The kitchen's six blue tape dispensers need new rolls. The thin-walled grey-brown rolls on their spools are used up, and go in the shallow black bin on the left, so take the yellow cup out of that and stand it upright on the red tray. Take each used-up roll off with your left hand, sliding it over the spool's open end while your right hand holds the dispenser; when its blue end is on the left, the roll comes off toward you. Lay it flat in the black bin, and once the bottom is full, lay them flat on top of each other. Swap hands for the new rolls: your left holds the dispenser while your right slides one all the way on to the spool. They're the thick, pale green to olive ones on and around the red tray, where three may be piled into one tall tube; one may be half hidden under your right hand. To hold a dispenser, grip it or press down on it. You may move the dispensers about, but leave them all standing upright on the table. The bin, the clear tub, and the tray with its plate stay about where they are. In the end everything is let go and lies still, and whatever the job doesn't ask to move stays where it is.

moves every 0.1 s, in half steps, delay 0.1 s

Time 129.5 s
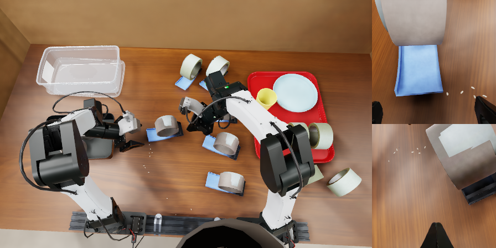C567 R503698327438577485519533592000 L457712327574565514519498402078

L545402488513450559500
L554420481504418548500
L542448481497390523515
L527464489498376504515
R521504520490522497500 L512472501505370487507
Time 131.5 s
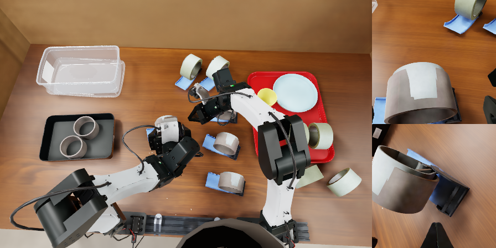C567 R503704340428570495553559561000 L486697328488548587599500513092

R495522489490498501500 L480482504509490505500
R495512493 L480484504509490505500
R498504496 L484484504508490503500
L488488503506492501500
L492490501504496502500
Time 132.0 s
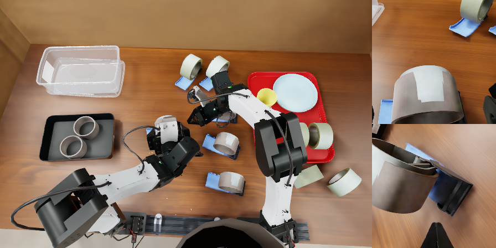C567 R503707338428569491552562559000 L484696328485545588599502516092

L498494500
L500496500
L502496500
hold
hold
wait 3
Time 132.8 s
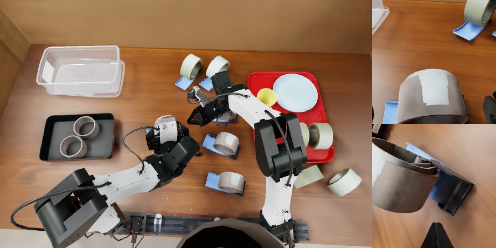C567 R503707338428569491552562558000 L483695328483544588598503518092

hold
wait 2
L501520506500494498500
L502538514500488496500
R476524501502496500500 L500552516500490498500
R451550498502492500500 L496552519500492500500
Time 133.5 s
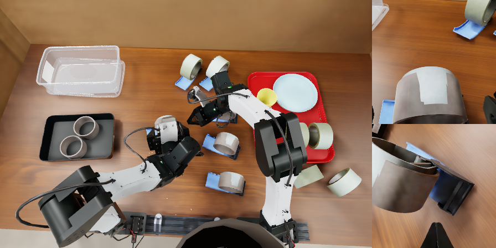C567 R502708338428569491552562558000 L484698329482544588598501520092

R441564497502492498500 L492546515
R447562498500494498500 L487556510497496504500
R473548509 L485560508495498507500
R492540517 L487562508495500509500
R500530518506504499500 L490554503493502509500
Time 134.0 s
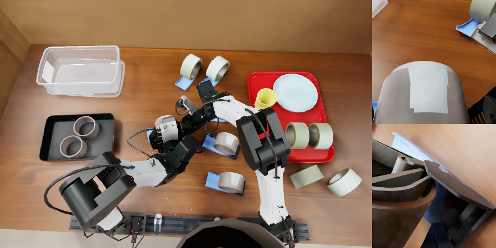C567 R493721335429569485549563560000 L484705333480542589597496524092

R504528516506502499500 L492548499491502509500
R505526509 L494534497493502507500
R507526507 L496526497495502507500
R507518507 L496522497495504507500
R509518505 L494522497495502507500
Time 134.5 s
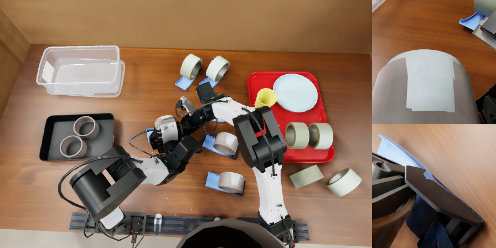C567 R492724337428568486548563561000 L483709334479542588597498524092

R509518505 L493522495493502507500
R511518505 L496522497493502505500
R511518505 L496518497495502505500
R511518505 L496514497
R510518503 L498508498
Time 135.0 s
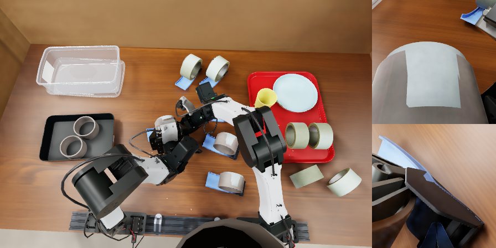C567 R492724337428568487548563561000 L483711333479544588597501523092

R510518501
R510518499
R510516499
R510516499 L500498500500500498460
R508516499 L502498500500500498460
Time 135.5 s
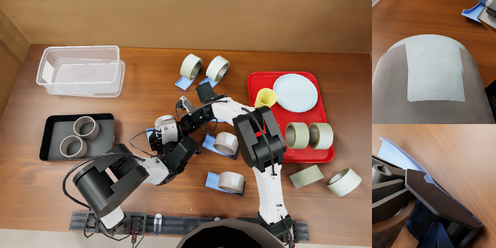C567 R492724337427567487547563562000 L482712333479544587597502523087

R508516497 L502498500502500498460
R508516497 L502498500502500498460
R510516497 L500498500500500500460
R510516497 L505492477
R510516497 L513484456
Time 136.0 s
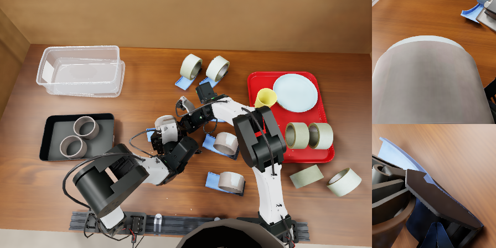C567 R492724337427567487547563562000 L482712333479544587597501522081

R510516497 L517482438
R510516497499502494500 L520484429505498493490
R510516497499502494500 L514474436507498491490
R510516497499502494500 L511462444507498489490
R510516497499502494500 L502444451501502492490
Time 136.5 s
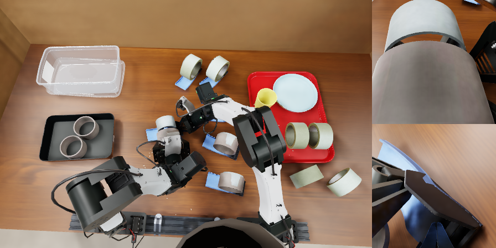C567 R492724337427567487547563562000 L485711320479548585598509519081

R510516497499502492500 L495428456497508494490
R502488502498500496500 L471424459484516502490
R493460507498500500500 L450436456469524512490
R497440510 L414450472451524524490
R500420516 L384460492438522536490
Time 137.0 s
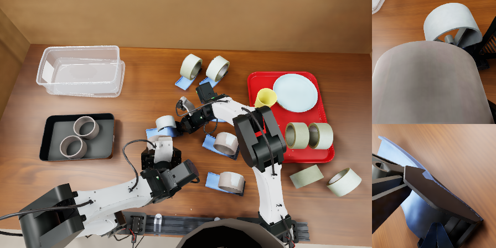C567 R493724336428568485548564560000 L475700309480559579598519510081

R513390523511502505500 L377466519434518536490
R526358529517502506500 L386464538433518532490
R546330543526506499500 L387470548433522528490
R557318552535508492500 L385474552430524525490
R588330548534514480500 L382474553431530514490
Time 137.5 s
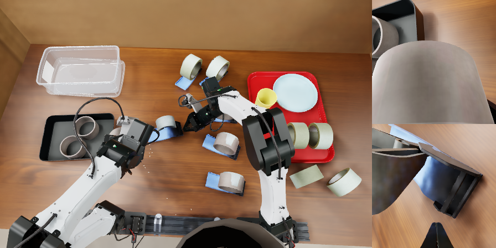C567 R500714334434573483556563554000 L443694313461582542590543500081

R619346538531520472500 L378474555434534506490
R646372525524526469500 L376474553441540497490
R658390511520526467500 L374474556444542491490
R661402501516526468540 L371476552450546484490
R660410493514526468540 L368478556453548480490
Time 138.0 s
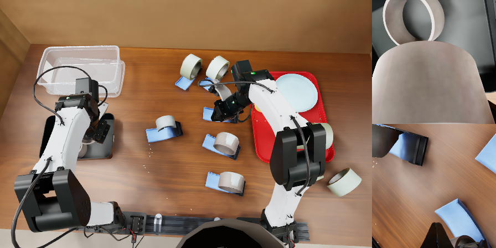C567 R528695336451587494577547544008 L413691321462593504589537472080

R660412491516526466540 L367484552459550477490
R660412489516526466533 L367488552465552474490
R662412490518524464523 L381498547469550478490
R664414490518524464507 L395508545474548481490
R666418488518526464500 L428530537474542489490
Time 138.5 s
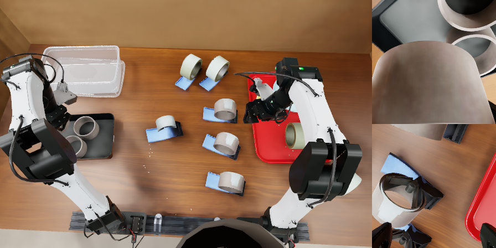C567 R562687331472596499593528524071 L383690329476595482583511445080

R667420486516526464500 L451546530475536495490
R661430484512524464500 L480558519478526501490
R655440485510522465500 L492562515482518504490
R626472491505516471500 L497542508493510505490
R600502498500512480500 L504532503494508503490
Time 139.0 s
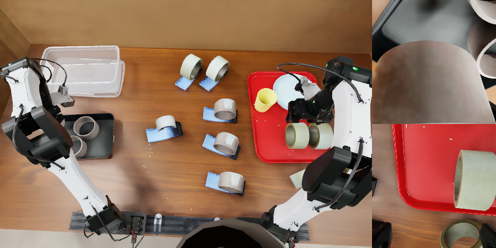C567 R595680327494600503600506503071 L375700333477593473574499433080

R561528503497504488500 L506518501496506502490
R537534510501500492500 L506508503
R513522505503498496500 L506502503
R498514496 L505498505
R496498498 L505496505
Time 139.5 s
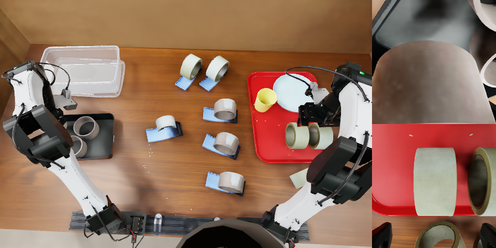C567 R605689327500600498600500499071 L375704333476593471573498432080

R496488500506498501500 L505496507
R498482502508498501500 L503496506
R498482502508498501500 L502496504
R496482502508498501500
R498480502508498499500
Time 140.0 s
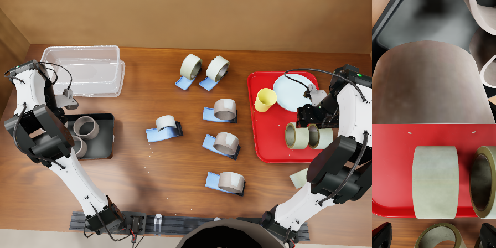C567 R605691327500600498600500499071 L375704333475592471572498431080

R498480500508500499500
R498480500508500499500
R498480502506500499500
R498484502
R498492502
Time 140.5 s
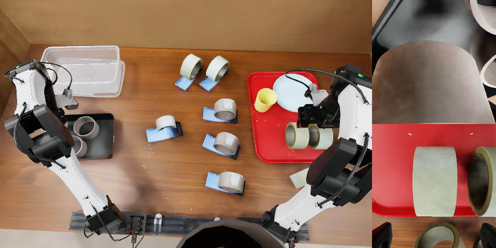C567 R605689327501600500600499500071 L375704333475592471572498430080

R498494502
R498494502
R500496502
R500496502
R500496502
R500496502
R502496504
R502496504
R502498504
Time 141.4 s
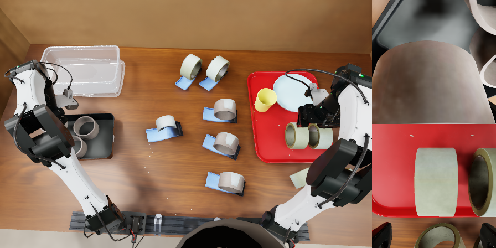C567 R605689327501600501600499500071 L375704333475592471572498430080

R500500502
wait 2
R500524498 L496518498
R500548496500498500500 L494538499
R497562490 L495546495
R492562483494498503500 L497544492
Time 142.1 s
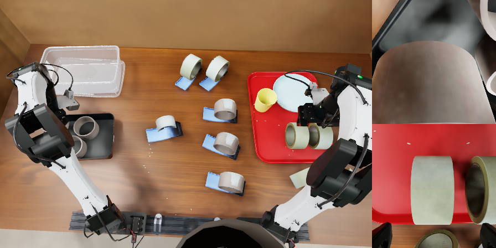C567 R606691329502600503600498500071 L375707334474593473572500430080

R494556485494498503500 L497544492
R494554487494500503500 L497548492
R494546485494500503500 L499544492496498497490
R494542485493500505500 L499542490493498495490
R494536485493500505500 L499536490493498495490
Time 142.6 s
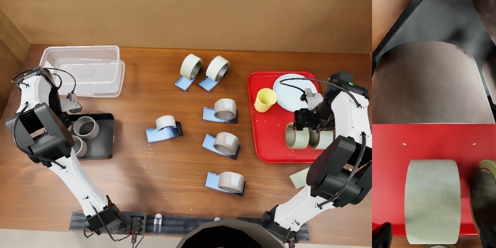C567 R605698328502600504600498500071 L375712334473593474571502430080

R494532487494500503500 L499534490493498495490
R492530485492498503500 L501534490493498495490
R492528485492498503500 L501532490493498495490
R492526487492498503500 L501532490493498495490
R492526487492498503500 L501528492493498495490
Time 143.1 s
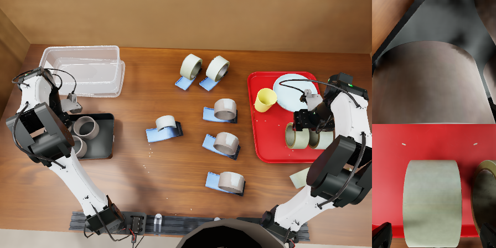C567 R605699328502600504600498500071 L375714334473593474571501430080

R495522489494498503500 L501520494
R497516492 L500508498
R498512496
R500508498
R500508500
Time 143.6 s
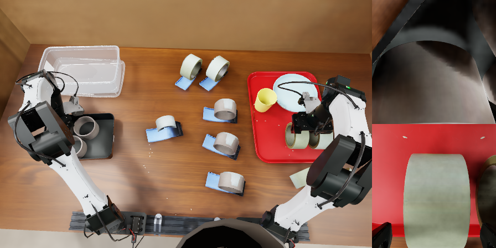C567 R605701327501600502600499501071 L375717334474592471571498430080

R500506500
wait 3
L498498504
hold
L498498504
L498498504
hold
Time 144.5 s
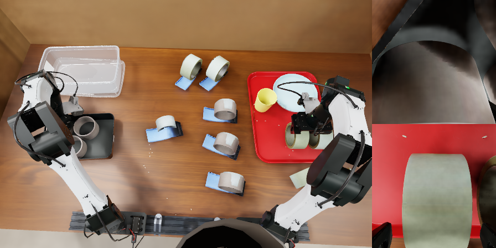C567 R605702327501600501600499501071 L375717334474592471572498430080

hold
hold
hold
R500500500500502500460 L502500500500500500514
R500500500500502500460 L500500500500500500514
R500500500500502500460 L502500500500500500512
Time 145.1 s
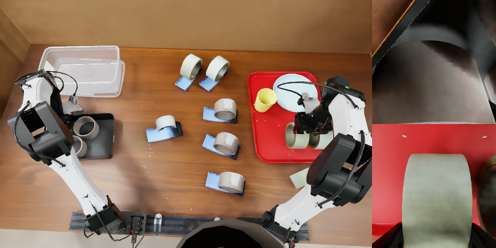C567 R605702327501600501600499501049 L375717334474592472572499430087

R500500500500500500460
R500500500500500500460
R500500500500502500460
R500468500 L502470498
R498436500 L502440498
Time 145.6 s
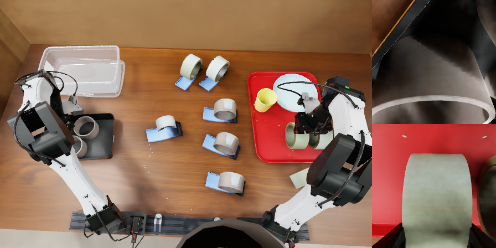C567 R605702326501600501600499501047 L375716334474592471572498430092

R494408503504498500490 L498418502
R496392517514496496490 L497408508506500503500
R463380509522482499490 L499398506514500500500
R434368502530470500490 L502388504520500498500
R385368498537448506490 L528388499535504486500
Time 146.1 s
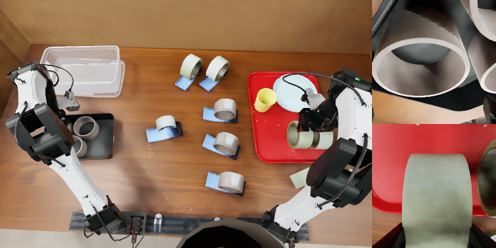C567 R602690324497600498600503504047 L376705333477592469572494431092

R353376500538430512490 L550392496549508474500
R332404494530418518490 L606420491548524460500
R325428489525414523490 L650452492541538453500
R325438487525412525490 L682486490534550448486
R324440481525412525490 L697500496534556448486
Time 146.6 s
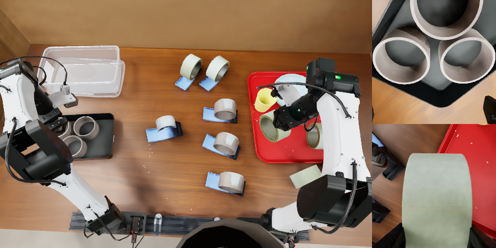C567 R573674324486598511587507550047 L389691330494600493565499424089

R326444477525412527490 L699502494536558449493
R326450475525410527490 L692500491540558449500
R327468473521412528490 L686504487542556447500
R327482473520412528490 L682508486541554443500
R332510476513418527490 L663524484536544431500
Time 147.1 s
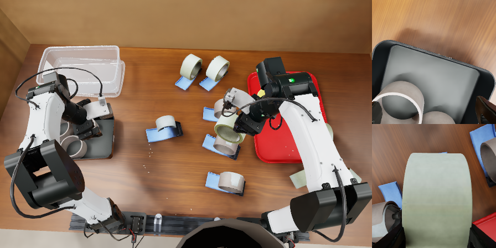C567 R538670320466594506542510590047 L424696329525596512535503406079

R336534476505422524490 L645534482529534424500
R342548475503426522490 L613546484516518419500
R346550472505430522490 L591552489506510417500
R359546485511440521490 L578550493500504434500
R370542494515450520490 L568536498502502451500
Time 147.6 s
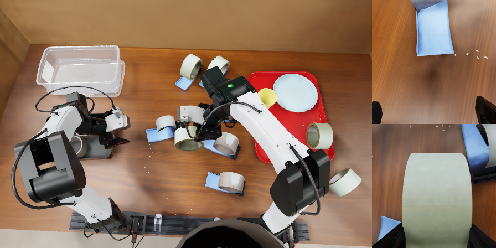C567 R506683317457589487492510599047 L445709328565574516522502402079

R407536511518470516490 L557512501505500471500
R438532522518486512490 L546504498502500484500
R472536518509496509490 L535498492497500490500
R494554503 L525498487495500493500
R503552492 L519496488497500492500
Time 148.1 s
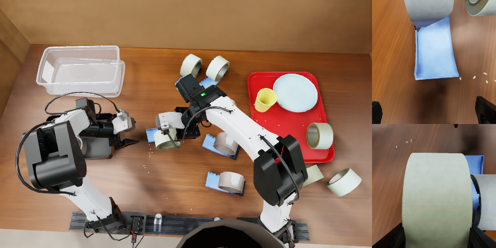C567 R491694321452587490476497597048 L452713329573565518522502403079

R501534494496500498490 L517496488497500492500
R498508496 L517496488497500492500
R496498498 L517496488499500494500
R498496496 L513496492
R498496496 L508494497
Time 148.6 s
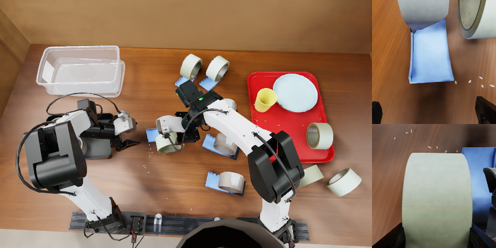C567 R491700321453587488476500597047 L453714328575564517523499403079

R498496496 L502490502
R498496496 L500492502
R498496498 L500494502
R498494498
R498494498
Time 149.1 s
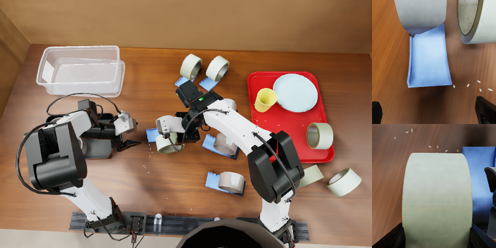C567 R491701321453587488476500597047 L454713328575563518523500403079

R498494498
R498494500
R498494500
R498494500
R498494500
R498494500
R498494500
R498496500
R498496500
R498496500
R500496500
R500496502
R500496502
R500496500
R498496500
hold
L517520504
L533540508500498500500
L543548503494496497500
R500496502 L542552495487494495500
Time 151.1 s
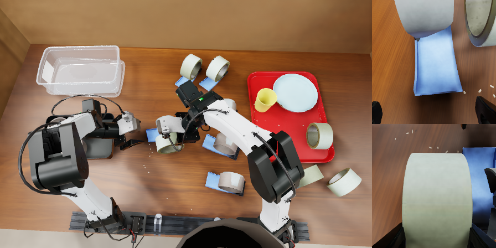C567 R491700321453587488476500597048 L457715331574563521522507403079

L536550496483492494500
L535548494481494496500
L525540493483494496500
L517534492486496498500
L505528491486496498500
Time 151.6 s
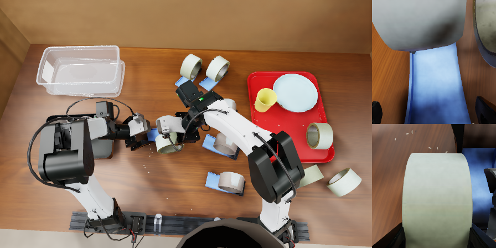C567 R491700321452587488476500597048 L464721332575562522523506403079

L503524492488498499500
L499522494490498499500
L499520494492498499500
L499520494492498501500
L499520494492498501500
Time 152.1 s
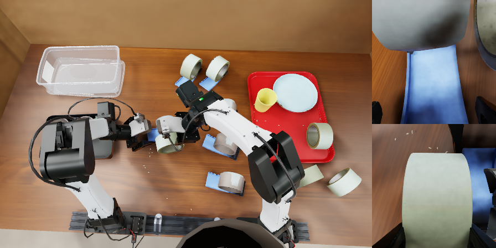C567 R491700321452587488476500597048 L465722332575562521524504403079

L499516494494500501500
L500510496
L498504500498500500460
L498502500500500500460
L500500500500500500460
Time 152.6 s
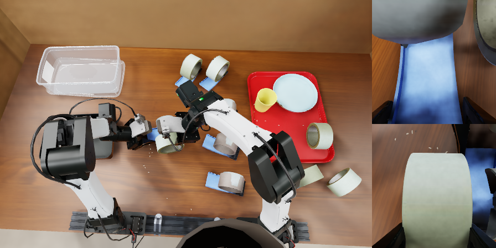C567 R491700321452587488476500597048 L465724331575563520525501403056

L498500500500500500460
L498500500500500500460
L498500500500500500460
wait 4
R496496517500502500490
R494492533500506498490
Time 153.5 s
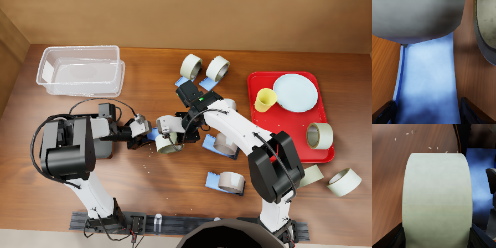C567 R491700321452587488476499597048 L465724331575563520525501403054

R494496531
R501518524493504495490
R509538509489504491490
R507540505491504493490
R506536503491502493490
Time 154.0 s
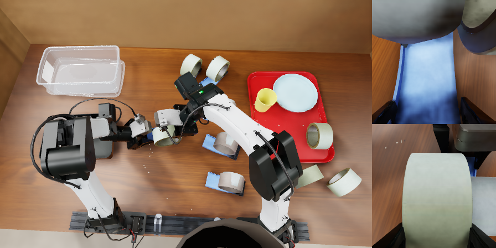C567 R489694325450586492477496597048 L465724331575563520525501403054

R506534503491502493490
R506534503491502495490
R508536503493502495490
R506530501493502495490
R504520500
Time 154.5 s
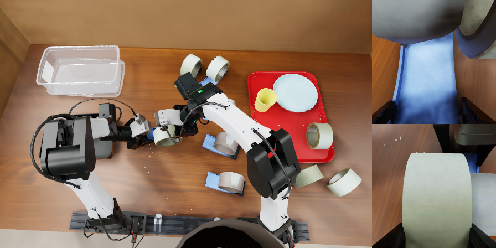C567 R489697326452587490477499597048 L465724331575563520525501403054

R502512498
R502506498
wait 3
R500504504
R499504510
R500504514
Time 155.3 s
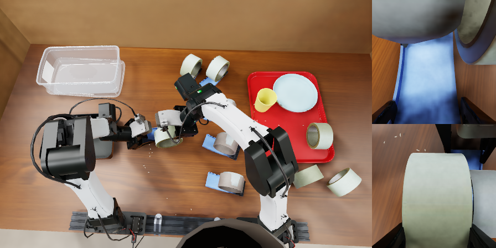C567 R490699326452587489477500597048 L465724331575563520525501403054

R496500521502502500490
R495492525506500501490
R495490525508500501490
R495492523508500501490
R495494525508500501490
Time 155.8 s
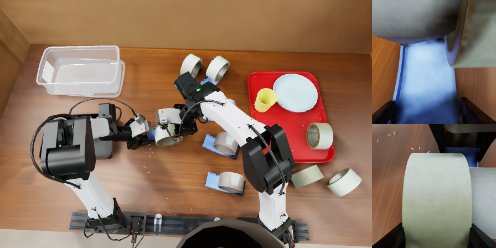C567 R489700328453587489478500598048 L465724331575563520525501403054

R493494529510500501490
R494492531512500503490
R494490531512498503490
R497490525510498501490
R495492525508498501490
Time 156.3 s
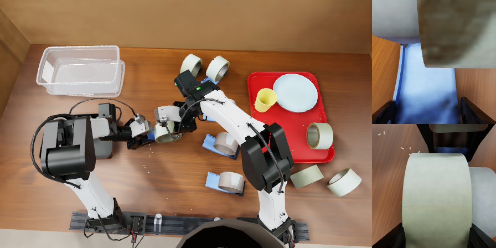C567 R489700331452587492479497598048 L465724331575563520525501403054

R495494527508498501490
R495494529508498501490
R495492529508498499490
R497492523508496499490
R496492521506496499490
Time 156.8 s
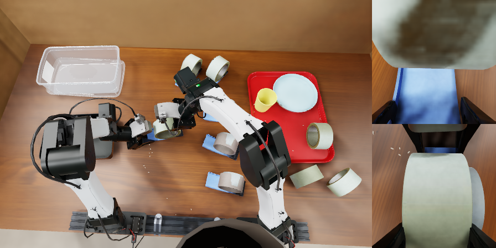C567 R488700335451587494480496598048 L465724331575563520525501403054

R498494520504496500490
R497494525
R497492527506496499490
R499490522506496501490
R497488527508496501490
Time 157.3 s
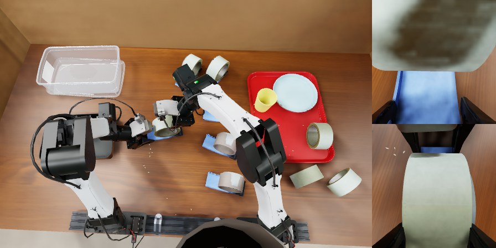C567 R487701336452587493480497598048 L465724331575563520525501403054

R498488531508498501490 L502502498
R496488535510498501490 L502502498
R497488539510498503490 L502502496
R498488536512498503490 L502502496
R500488532512498503490 L503502496
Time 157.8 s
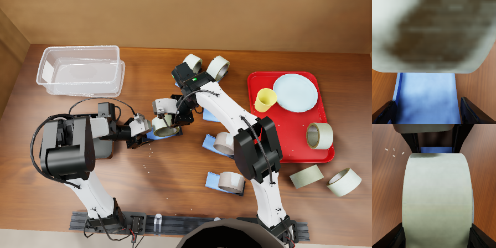C567 R486701337452587490479499598048 L464724332575563520526501403054

R500500500500500500490 L505502493
L505502493
L503502494
L503502494
L502500498
L498498502500500500490
R500500502500500500520 L496498502
R500500502500500500520 L497498504
R500500502500500500518 L497498504
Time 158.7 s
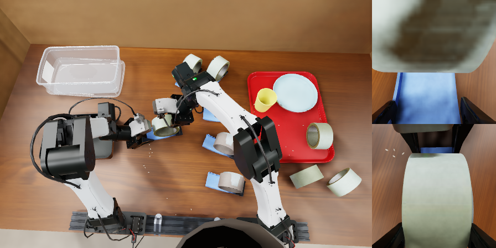C567 R486701337452587490479500598057 L464724331575563520525501403054

L497496504
L497496504
L497498504
L497496504
L497496504
R515474504 L497496504
R529448507 L497498504
R540430511 L497496506
